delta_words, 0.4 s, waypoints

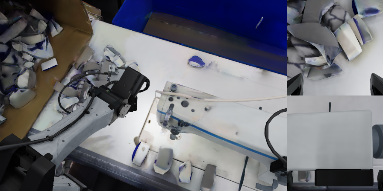R 362 503 104, 16 89 44, 94 0 -35, 98. L -92 717 337, -16 84 52, 99 16 4, 78. Camera 812, 0 90 43, 100 0 0

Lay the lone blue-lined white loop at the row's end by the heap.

R right 0 open 1 L right 50 down 8 away 112 tipnear 6 ccw 9 tipright 9 open 1
